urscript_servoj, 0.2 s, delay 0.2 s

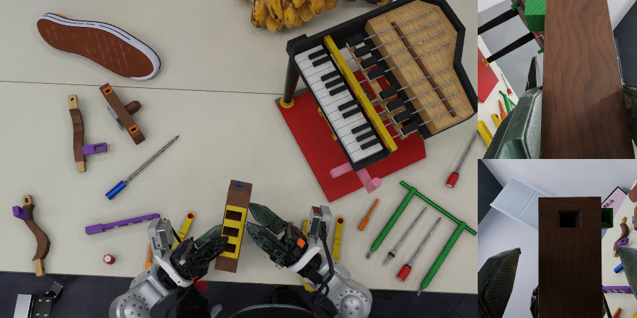R joints 3 3 0 -33 69 49 21, 237 14 167, 58 75 32, 55 -7 -84, 77. L joints 2 1 28 -24 -65 71 -50, 215 58 147, 50 -77 39, -54 8 84, 50. Camera 87 38 933, 31 0 -95, -2 -100 0
servoj([0.0502, 0.0489, 0.0054, -0.5726, 1.2123, 0.8540, 0.3681]) # right
rq_move(15) # right
servoj([0.0393, 0.0237, 0.4824, -0.4174, -1.1367, 1.2437, -0.8795]) # left
rq_move(99) # left

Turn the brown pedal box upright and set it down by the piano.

servoj([0.0200, 0.0417, 0.0535, -0.5499, 1.2181, 0.8085, 0.3248]) # right
rq_move(19) # right
rq_move(229) # left
